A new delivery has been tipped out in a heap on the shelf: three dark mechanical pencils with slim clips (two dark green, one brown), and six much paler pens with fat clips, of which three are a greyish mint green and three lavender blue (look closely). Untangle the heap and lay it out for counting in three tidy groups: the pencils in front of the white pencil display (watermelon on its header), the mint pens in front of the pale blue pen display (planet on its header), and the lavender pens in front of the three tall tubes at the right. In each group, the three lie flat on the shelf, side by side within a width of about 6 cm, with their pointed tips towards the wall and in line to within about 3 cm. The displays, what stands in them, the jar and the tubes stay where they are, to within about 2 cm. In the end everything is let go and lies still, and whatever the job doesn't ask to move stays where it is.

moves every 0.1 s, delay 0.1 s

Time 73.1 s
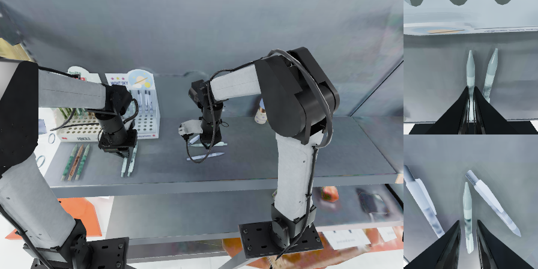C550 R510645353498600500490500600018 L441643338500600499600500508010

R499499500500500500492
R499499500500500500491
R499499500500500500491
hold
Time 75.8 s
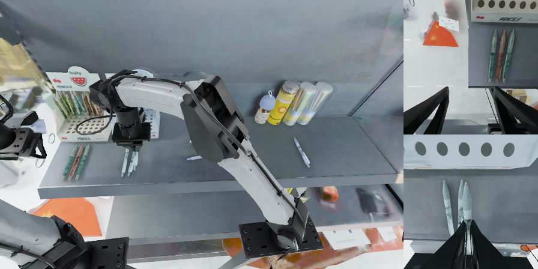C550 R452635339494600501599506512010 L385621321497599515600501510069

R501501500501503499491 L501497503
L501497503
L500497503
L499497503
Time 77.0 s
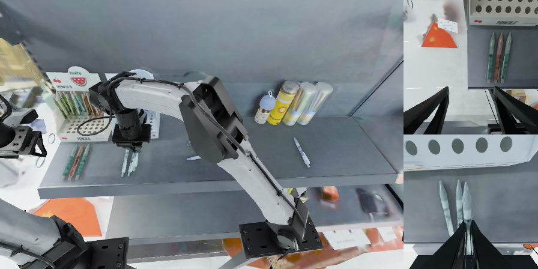C550 R452636339495600502600505508010 L385621323499599516600500509069

hold
hold
R500503500
R500506500
R502512499499500498491
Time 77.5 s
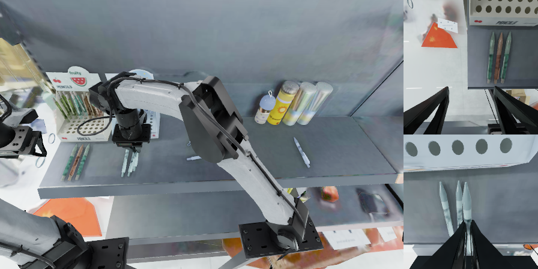C550 R452637339495600502600505508010 L385621323499599516600500509069

R503516499498500497491
R503518499498500496491
R502517498498500496491
R501511499
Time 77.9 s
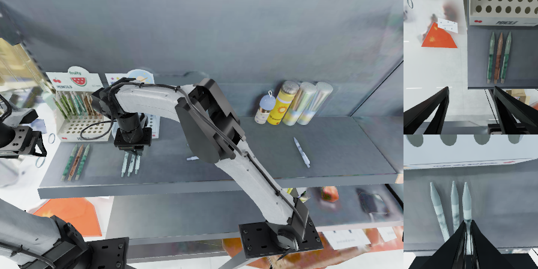C550 R453641339498600501600502508010 L385621323499599516600500509069

R500505500
hold
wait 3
R499500500500500500514
R499500500500500500506
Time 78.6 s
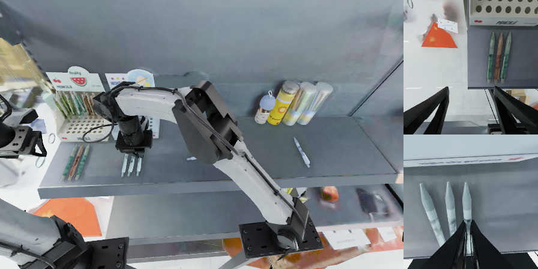C550 R453644339500600500600500508010 L385621323499599516600500509069

hold
hold
hold
hold
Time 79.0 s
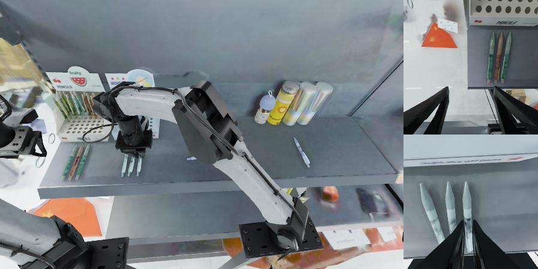C550 R453644339500600500600500508015 L385621323499599516600500509069

hold
R497486502501500503500
R495473503503500506500
R495466503503500506500
R497460502504500507500
R501451509505502509500
R508444513506505510500
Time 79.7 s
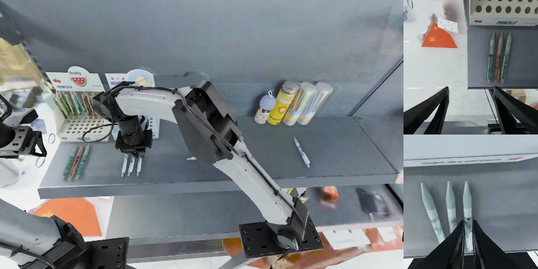C550 R453642339499600500600501508015 L385621323499599516600500509069

R526448514505511509500
R543456515504516507500
R558465521503522506513
R566471524503527505513
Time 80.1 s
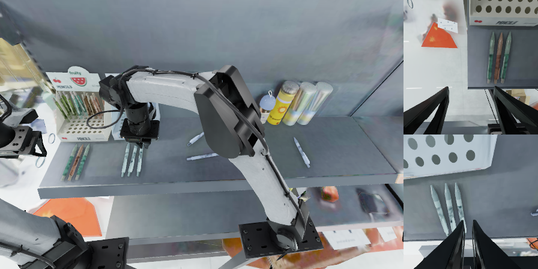C550 R460631341493600504600507499018 L385621323499599516600500509069

R570476528502530505507
R570480531502532505500
R566483533501533507500
R562485533500533508500
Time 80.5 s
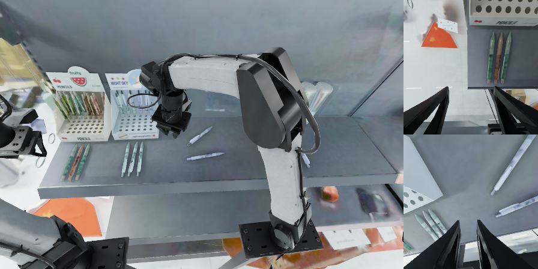C550 R482627351492599508594510468028 L385621323499599516600500509069

R552490537500530508500
R544495540499528507500
R530502531498521506500
R520509524498515505500
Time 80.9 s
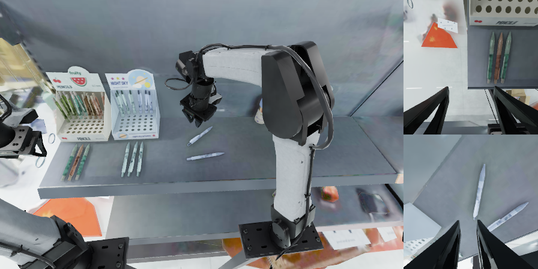C550 R500627364492599511578513439028 L385621323499599516600500509069

R508517508497507501500
R504521496496503497500
R502514493497501498500
R503508495
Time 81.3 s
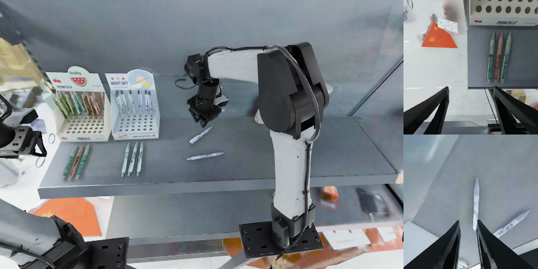C550 R504632368493599508572511432028 L385621323499599516600500509069

R503504496
R503503496
R503503496
R503503496
R502501497
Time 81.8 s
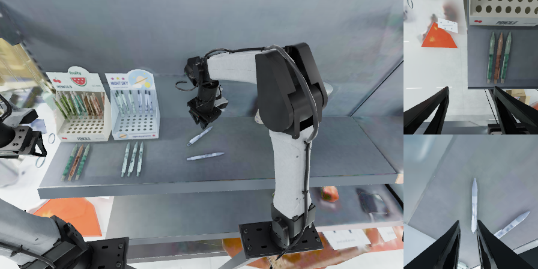C550 R504634367494600507572509431028 L385621323499599516600500509069

hold
hold
hold
R500498501
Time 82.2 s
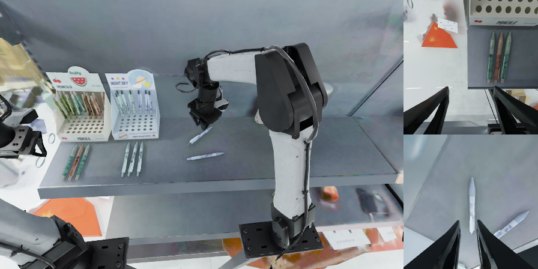C550 R505634366494600506572509431028 L385621323499599516600500509069

R500498501
R500498501
R500498500
R500498500
R500498501
R500497501
R500497501
R500502501500500500500
R500506501499500499500
R500516500497500498500
R501525499495500497500
R501531498494500496500
R502533496493500496500
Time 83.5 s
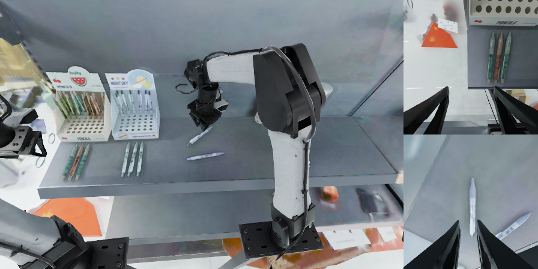C550 R505637366495600506572507431028 L385621323499599516600500509069

R502526497494500497500
R501520497495500497500
R501515498496500498500
R500512499497500499500
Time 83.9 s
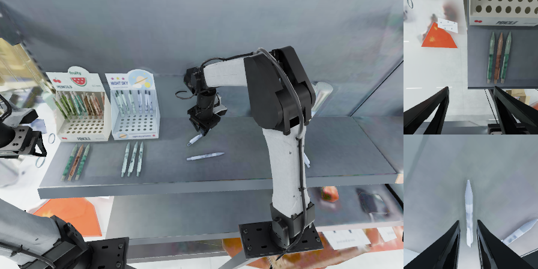C550 R505642366498600502572503431028 L385621323499599516600500509069

R500510499
R500509499
R500509499
R500510499
R500508499
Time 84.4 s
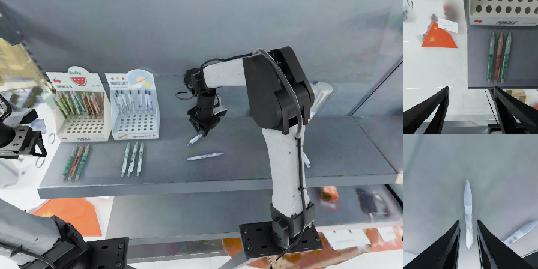C550 R506643365498600501572502431028 L385621323499599516600500509069

R499504500
hold
R499499502
R498499502
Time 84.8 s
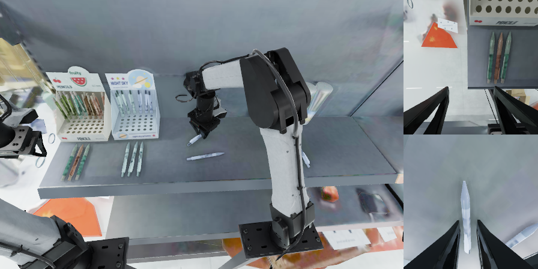C550 R506645365499600499572500431028 L385621323499599516600500509069

R498499502
R499499502
hold
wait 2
R499499500500500500472
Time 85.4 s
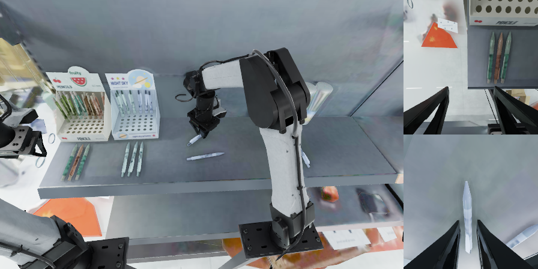C550 R506645365499600499572500431028 L385621323499599516600500509069

R500500499500500500472
R500500499500500500492
R500500499500500500491
R500500499500500500491
R499489501502500501491
R498478504505500503491
R498472503506500503491
R499465502507500504491
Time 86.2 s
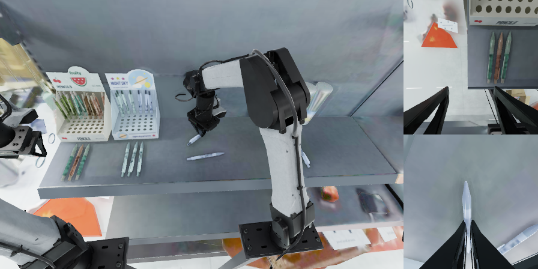C550 R505645366498600500572501431010 L385621323499599516600500509069

R508459503508498504491
R517457502508496503491
R533464493507491501491
R547472486506487499491
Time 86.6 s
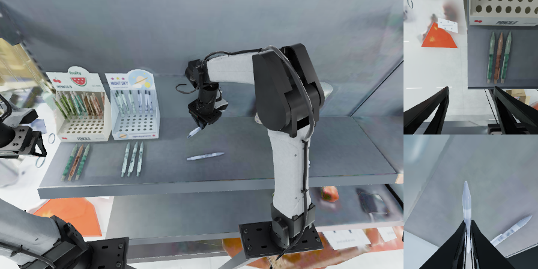C550 R506635367494600507573509432010 L385621323499599516600500509069

R561480480504481496491
R568483479504477495491
R572487480505475494491
R574490481505474493491
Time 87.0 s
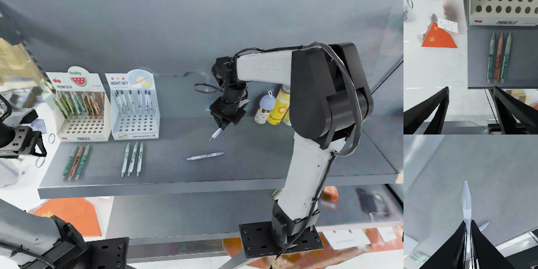C550 R526630362496600508581508443010 L385621323499599516600500509069

R574492482504474493491
R575494483504474492491
R575497484504474491491
R574498484503474491491
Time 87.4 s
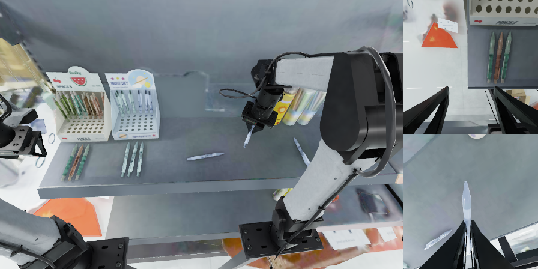C550 R551628357498600509591506459010 L385621323499599516600500509069

R574506483500475492491
R574513482497475493491
R573506491499474493491
R572500500502472493491
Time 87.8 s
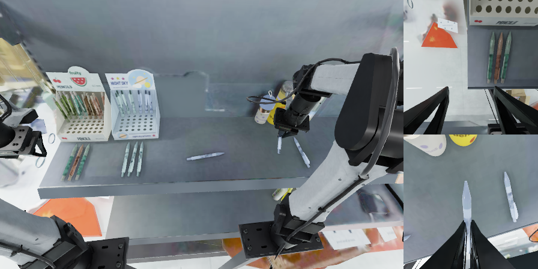C550 R577630354501599510597501474010 L385621323499599516600500509069

R569497507503472493491
R566497509503472493491
R548506506500476496491
R533514505499481498491
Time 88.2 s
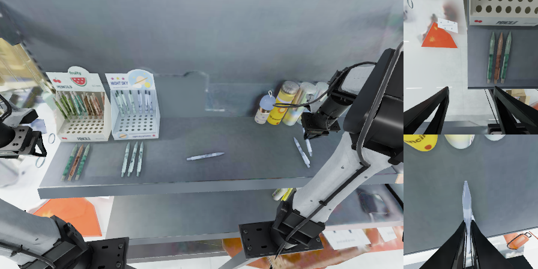C550 R600631355505599511600496494010 L385621323499599516600500509069

R512520500496487500491
R499522494494492501491
R496514495496496500491
R497508495498497499491
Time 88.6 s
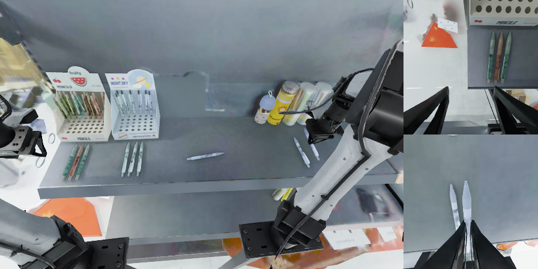C550 R605637354503600507600497506010 L385621323499599516600500509069

R497505494
R496505493497498500491
R496504494
R497504494
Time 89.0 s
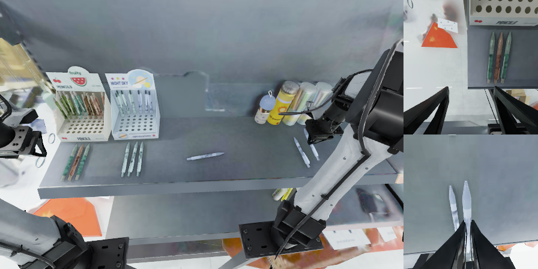C550 R605638355503600508600496507010 L385621323499599516600500509069

R496504494
R497503496
R498501498
hold
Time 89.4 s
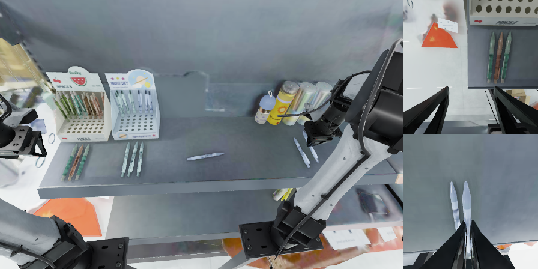C550 R604639353503600505600496508010 L385621323499599516600500509069

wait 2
R500502500
R500505499499500501491
R500511499498500502491
R500517499497500503491
R500519499497501503491
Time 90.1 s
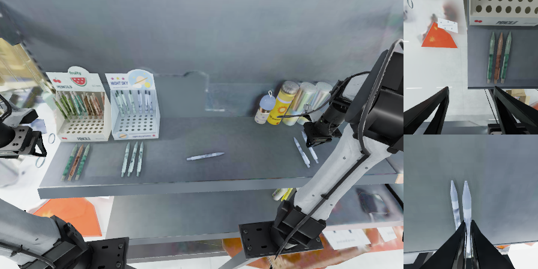C550 R604641353502600504600497508010 L385621323499599516600500509069

R501517500497501502491
R501512500
R502509501
R502505501
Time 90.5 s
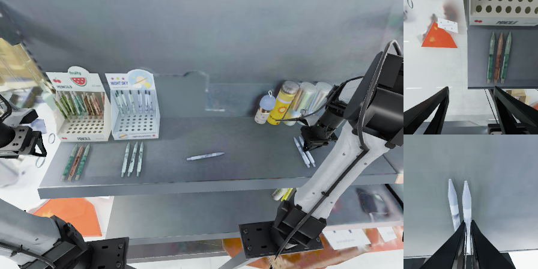C550 R604645352500600500600500509010 L385621323499599516600500509069

R501504501
R501504500
R501504500
R501504500
R501503500
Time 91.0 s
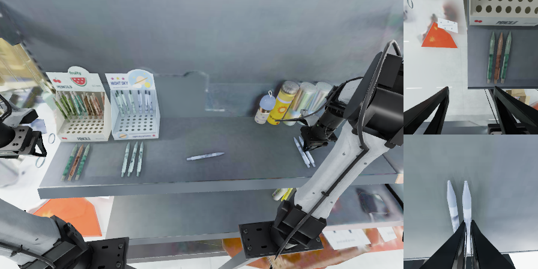C550 R604646352500600501600500509010 L385621323499599516600500509069

hold
hold
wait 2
R500500501500500500514
R500500501500500500506
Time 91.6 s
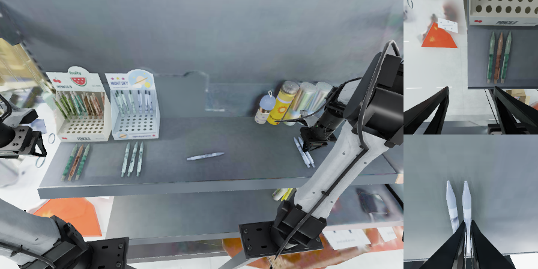C550 R604647352500600500600500509010 L385621323499599516600500509069

hold
hold
hold
hold
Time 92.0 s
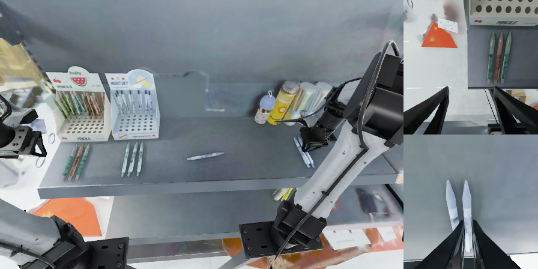C550 R604647352500600500600500509015 L385621323499599516600500509069

hold
R502489503503500499500
R504479506506500497500
R503472505506500496500
R502465504507500495500
R496460503508503496500
R489458501508506497500
R467462499508515501500
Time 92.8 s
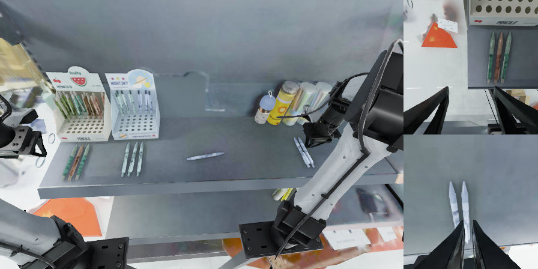C550 R604639353503600505600496507015 L385621323499599516600500509069

R446467497507522506500
R429475493505531510513
R422479492505537512513
R419483490504541512506
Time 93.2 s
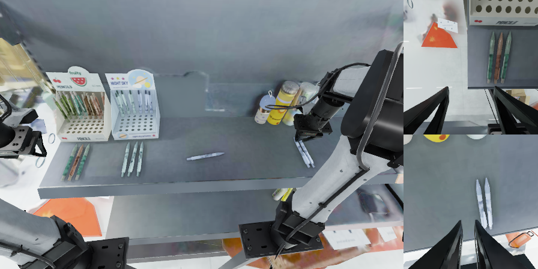C550 R588631352502600510599499488024 L385621323499599516600500509069

R419485489503543513500
R420487489502543513500
R421489489500544514500
R421491487499544514500
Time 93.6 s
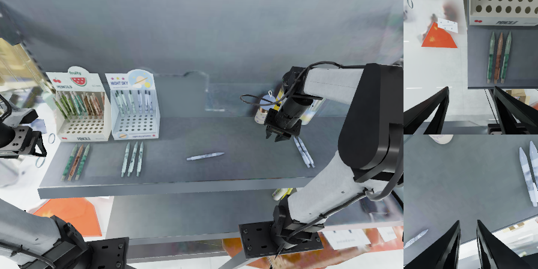C550 R561628350496599513589509456027 L385621323499599516600500509069

R422493486498544514500
R424493490497545513500
R426493498498546511500
R429493500498545510500
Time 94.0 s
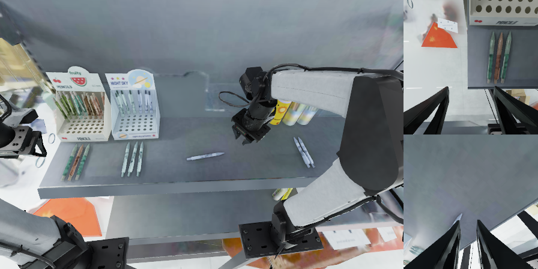C550 R534627346491599512567515427027 L385621322499599516600500509069

R431494502498543510500
R448500503498537507500
R462506505497530504500
R485514501496521499500
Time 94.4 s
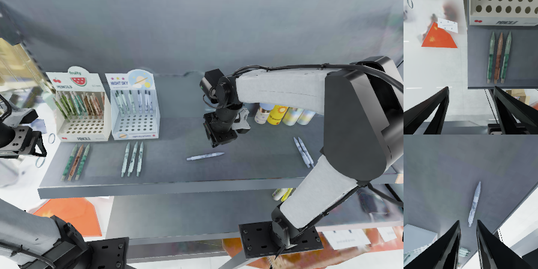C550 R512629344487599511537515408027 L385621322499599516600500509070

R498518497496513497500
R503510498498507497500
R503505498499503498500
R503502498
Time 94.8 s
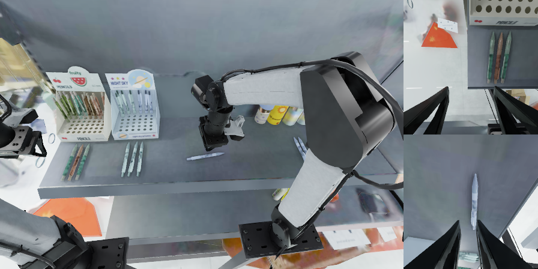C550 R510633343490599508524510403027 L385621322499599516600500509070

R503502498
R503502498
R503502498
R503502498
R502501498
hold
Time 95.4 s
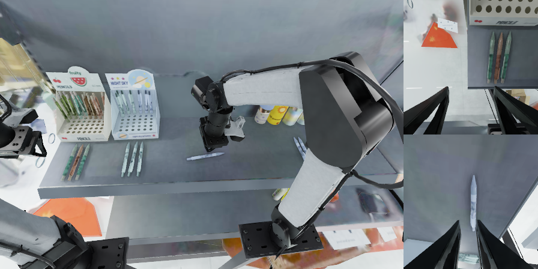C550 R510634343491599508523510403027 L385621322499599516600500509070

hold
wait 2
R500503500499500499500
R500507500
R499517498495500499500
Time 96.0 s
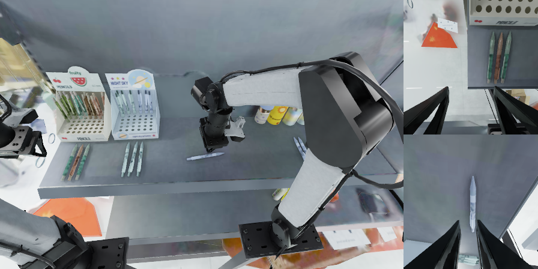C550 R511634343491599507523509403027 L385621322499599516600500509070

R497525495493500499500
R498526495492500498500
R498522494493500499500
R499514497496500499500
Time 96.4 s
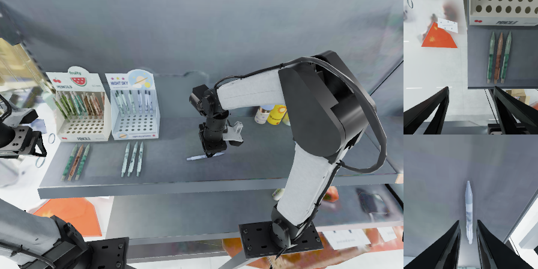C550 R511642342496600501524502403027 L385621322499599516600500509070

R500509500498500499500
R500505500
R499504501
R499502501
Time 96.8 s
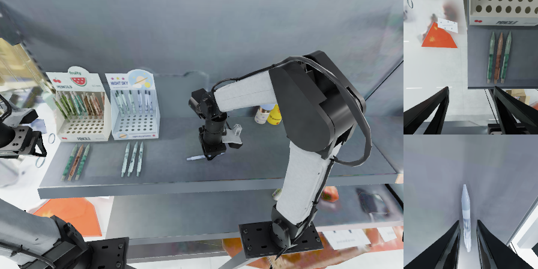C550 R512644341497600499524500403027 L385621322499599516600500509070

R499502501
R499502501
R499502501
R499502501
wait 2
